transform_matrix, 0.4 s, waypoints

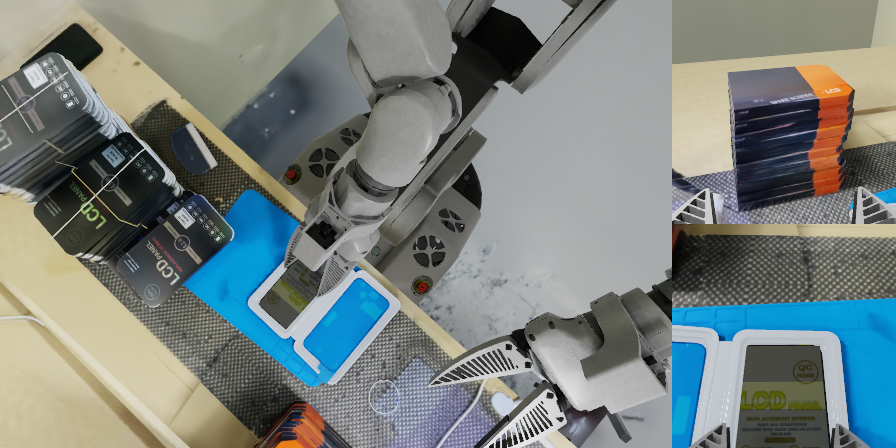R 327 22 47, 57 0 -82, 0 -100 0, 59. L 325 284 180, 87 -24 -43, -26 -96 0, 82. Base. Camera 318 77 702, -13 -11 -99, -66 75 0
right matrix: 0.823 0.003 0.568 0.327 0.003 -1.000 0.000 0.022 0.568 0.002 -0.823 0.047; gripper: 0.059
left matrix: 0.411 -0.263 0.873 0.325 -0.109 -0.965 -0.239 0.284 0.905 0.003 -0.425 0.180; gripper: 0.082
base: 0.000 0.000 0.000

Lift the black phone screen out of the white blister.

right matrix: 0.824 0.004 0.566 0.333 0.007 -1.000 -0.004 0.021 0.566 0.007 -0.824 0.030; gripper: 0.055
left matrix: 0.410 -0.262 0.874 0.326 -0.109 -0.965 -0.238 0.284 0.905 0.002 -0.425 0.179; gripper: 0.084
base: 0.000 0.000 -0.001
